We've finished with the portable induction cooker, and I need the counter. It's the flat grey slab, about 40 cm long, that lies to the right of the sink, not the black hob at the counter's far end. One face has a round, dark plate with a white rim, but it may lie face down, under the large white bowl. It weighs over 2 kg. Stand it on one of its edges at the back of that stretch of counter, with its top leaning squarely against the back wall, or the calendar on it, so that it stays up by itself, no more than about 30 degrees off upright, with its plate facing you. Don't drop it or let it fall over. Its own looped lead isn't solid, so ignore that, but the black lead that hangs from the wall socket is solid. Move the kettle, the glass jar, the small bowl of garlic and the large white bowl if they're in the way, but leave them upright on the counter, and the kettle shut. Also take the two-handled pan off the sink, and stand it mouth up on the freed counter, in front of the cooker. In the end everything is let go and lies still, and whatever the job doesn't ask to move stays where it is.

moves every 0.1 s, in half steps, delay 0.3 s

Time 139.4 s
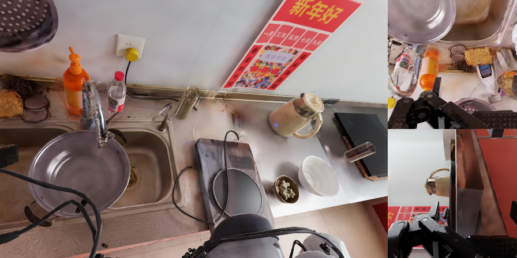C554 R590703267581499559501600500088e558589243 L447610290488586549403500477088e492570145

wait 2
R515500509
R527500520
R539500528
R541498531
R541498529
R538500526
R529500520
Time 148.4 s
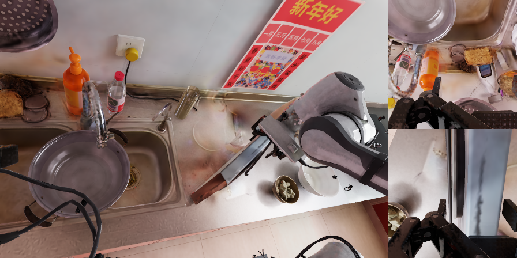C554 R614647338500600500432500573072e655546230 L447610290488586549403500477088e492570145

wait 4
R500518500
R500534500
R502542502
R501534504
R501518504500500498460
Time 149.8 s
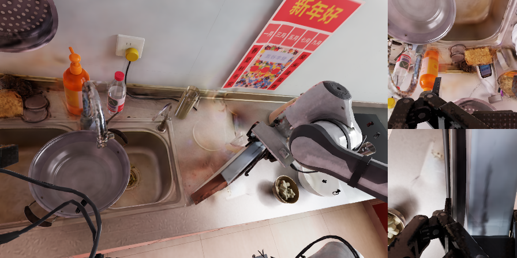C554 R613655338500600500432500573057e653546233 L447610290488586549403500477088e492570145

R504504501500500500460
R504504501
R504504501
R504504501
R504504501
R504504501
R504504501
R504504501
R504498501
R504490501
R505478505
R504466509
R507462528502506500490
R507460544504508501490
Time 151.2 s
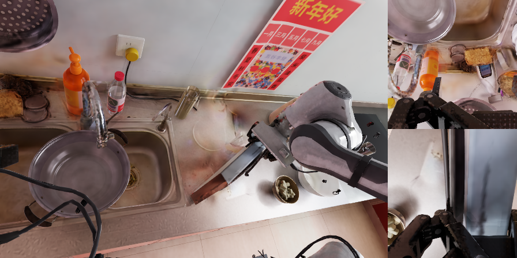C554 R614655337500600500432500573055e653546233 L447610290488586549403500477088e492570145

R512468562502510500490
R513476568502512500490
R513480578502514500490
R513476586504514501490
R514476595504516503490
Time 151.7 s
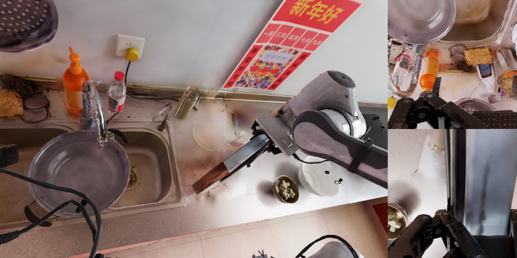C554 R618652346501600498438502579054e648545239 L447610290488586549403500477088e492570145

R517476599504518503490
R516478603502518500490
R516476605502518500490
R500500500500500500490
R500500500500500500490
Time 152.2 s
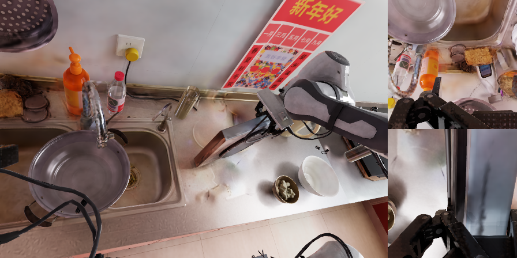C554 R623652364502600499449501586053e636544252 L447610290488586549403500477088e492570145

R496506467
R495498483494506509490
R485498495
R485498491
R488496487e508498489
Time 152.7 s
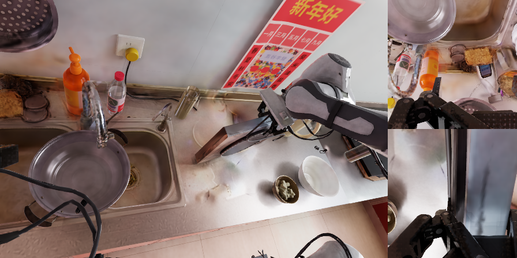C554 R626654364500600499455501589053e635544253 L447610290488586549403500477088e492570145

R488498487
R487498491
R487498493
R487498493
R487486493
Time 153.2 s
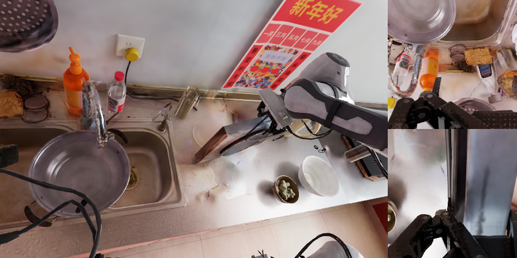C554 R625654364501600499455501589053e635544254 L447610290488586549403500477088e492570145

R487474493
R487456493
R493438503
R499434516
R501440525
R502458539504504499490
R502470551504506501490
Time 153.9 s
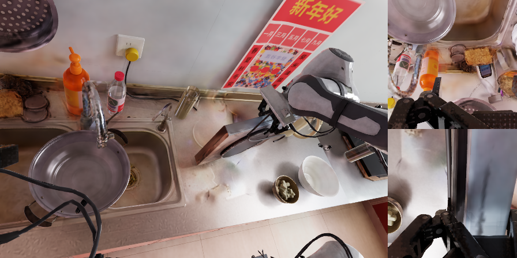C554 R624649362500600497454503589053e636544253 L447610290488586549403500477088e492570145

R503476566504508501490
R504476574502508500490
R504474582502510500490
R505476585502510502490
R507476589504510503490
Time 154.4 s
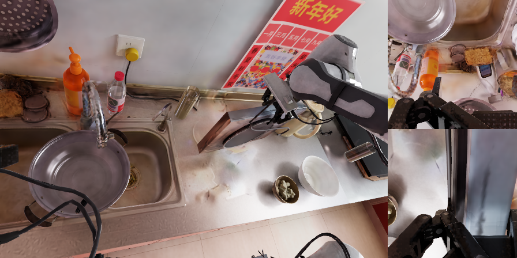C554 R625645372501600498459503591053e630546259 L447610290488586549403500477088e492570145

R507478589504510501490
R503478588504510501490
R501478586502510502490
R500478580502508502490
R504478574502508502490
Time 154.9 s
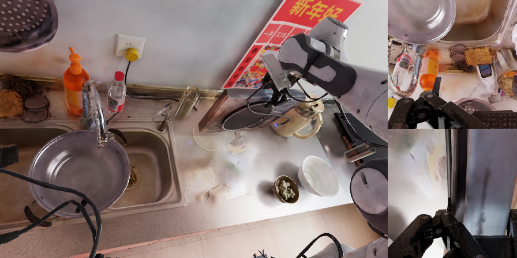C554 R628646393502600498470502595053e616554277 L447610290488586549403500477088e492570145

R500478561504506501490
R498478553504504503490
R495478536
R495476525
R497476514
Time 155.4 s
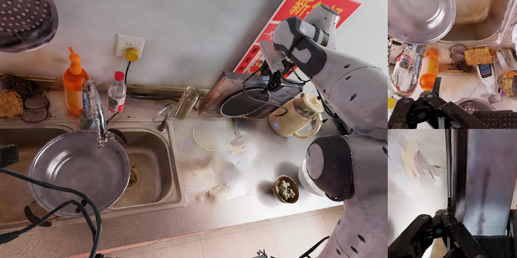C554 R629647410501600498477502597053e613566292 L447610290488586549403500477088e492570145

R496474507
R497476505
R497476505
R497476505
R499476506
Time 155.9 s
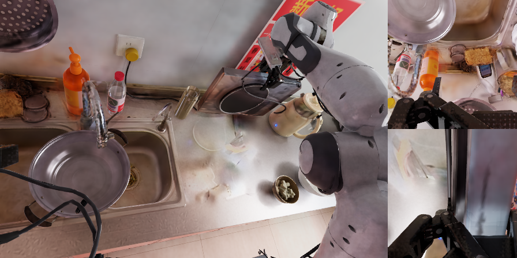C554 R629647414501600498478502597053e613570296 L447610290488586549403500477088e492570145

R500482502
R500492500
hold
hold
R502496502
hold
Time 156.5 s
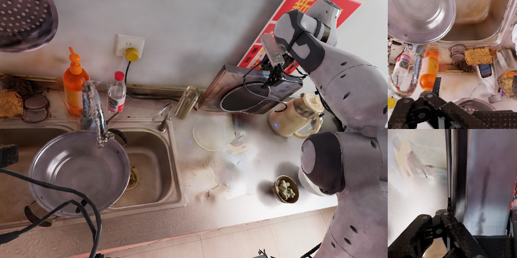C554 R628644414500600499478501597053e613569296 L447610290488586549403500477088e492570145

hold
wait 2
R504514503496500499490
R509526504494502499490
R515536509494502499490
R514534511496500499490
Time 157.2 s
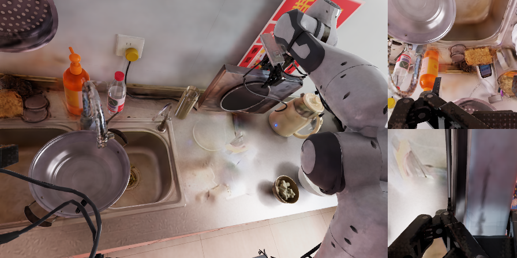C554 R628644414500600499477501597053e613570296 L447610290488586549403500477088e492570145

R505522507
R500514502
R496512497
R500512498
R500514498
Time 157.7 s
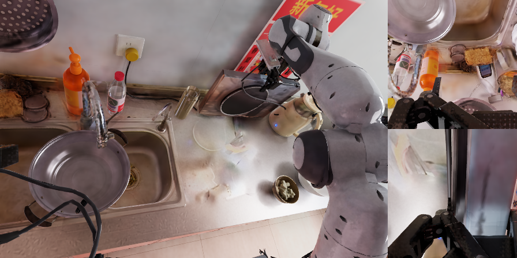C554 R631652416502600495478505597053e614575300 L447610290488586549403500477088e492570145

R500512500
R500508500500500500514
R500510500500500500514
R500508500500500500514
R501516494498500502509
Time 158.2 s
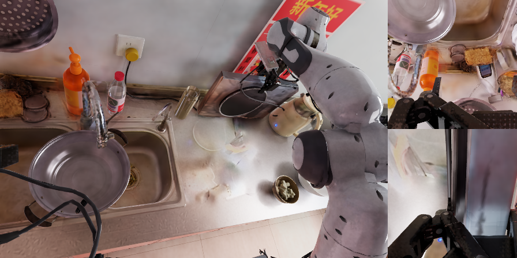C554 R631654416501600495478505597053e614575301 L447610290488586549403500477088e492570145

R515526495
R528520502500502500500
R535500507
R532494502504500503500
R528500502
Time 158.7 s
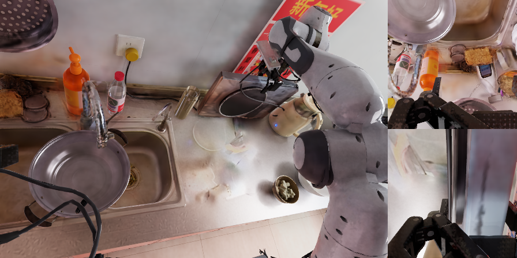C554 R633652416502600496478504598067e614574300 L447610290488586549403500477088e492570145

R524506503502502500500
R509506508504502501485
R497504516507500504485
R493508517505500503487
R494512519504500503500
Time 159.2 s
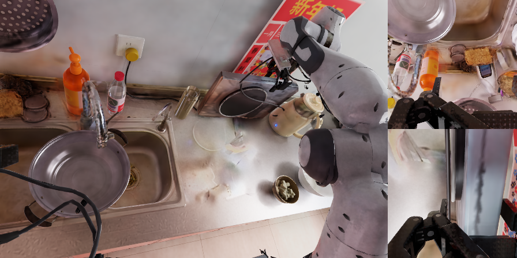C554 R641649418501600500479500598066e617574301 L447610290488586549403500477088e492570145

R493512525504500503500
R492512531505500503500
R492512531506500501500
R492512529506500501500
R493514527507500504500
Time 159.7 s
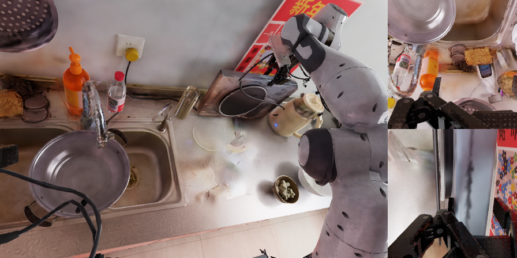C554 R640647424499600507479493598052e618575302 L447610290488586549403500477088e492570145

R495514524507500504500
R498514518507500504500
R495514513507500504500
R496512507507500504500
R497508505508500502500
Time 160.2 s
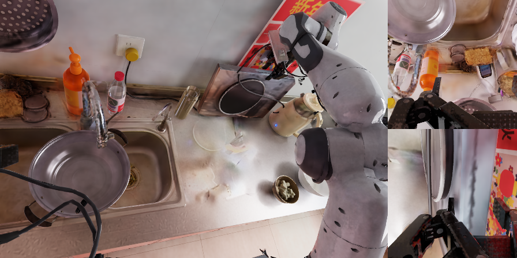C554 R638645432498599515479485597052e619577303 L447610290488586549403500477088e492570145

R498500502508500502500
R499498496507500504500
R500484488
R504474482
R502468480
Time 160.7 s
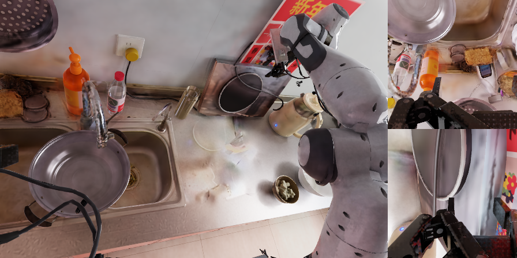C554 R638643434496597522480477595052e618574301 L447610290488586549403500477088e492570145

R502470480
R501482484
R500490488
R501506494
R501514496
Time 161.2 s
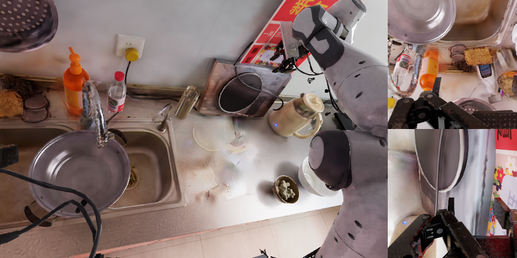C554 R638632431495597524480475595052e619569297 L447610290488586549403500477088e492570145

R500516498
R500516498
R500516498
R500516498
R500512500
R500504500
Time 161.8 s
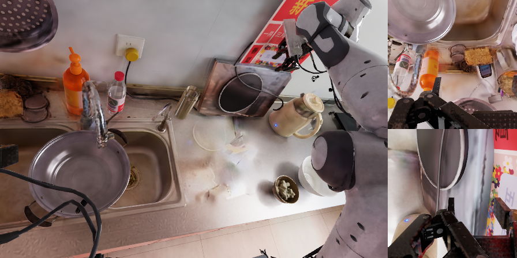C554 R638630430495597524480476595052e619568296 L447610290488586549403500477088e492570145

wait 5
R491500476
R484500450
R467500410500496500500
R457502389502492500500
R438512382502478500500
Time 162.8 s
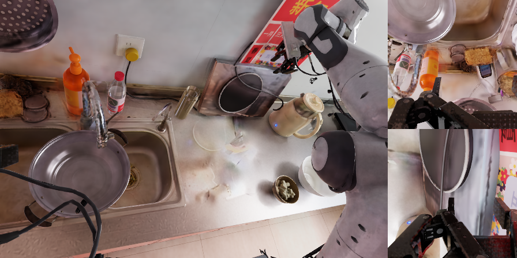C554 R637632427495597523480477595052e619566293 L447610290488586549403500477088e492570145

R427516385502464502500
R421518394501456504500
R418518400503452505500
R414520401503452505500
R411522403503452505500
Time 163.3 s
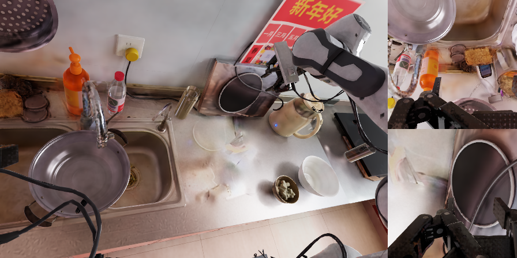C554 R621634399488597522460475588052e623549268 L447610290488586549403500477088e492570145

R413522405501452506500
R411522407501454506500
R405524412503454505508
R403528415503454505508
R402530419501456504506
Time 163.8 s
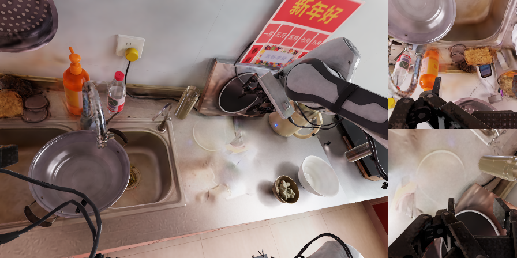C554 R596639373474596514426471561052e635544251 L447610290488586549403500477088e492570145

R399530425501456506500
R394530428501456506500e475498503
R394534430501458506500e464498507
R392538438501460506500
R392538440501462506500
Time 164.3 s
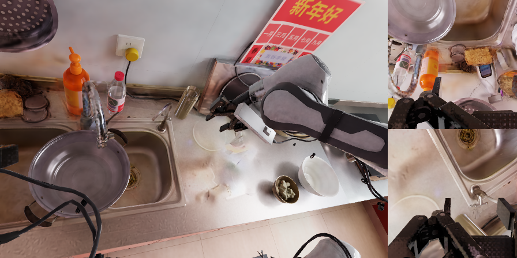C554 R569646350466594502409467523060e638543247 L447610290488586549403500477088e492570145

R395544444501466504500
R398548449501470504500
R406558461502480502500
R412562470500488502500
R420568480
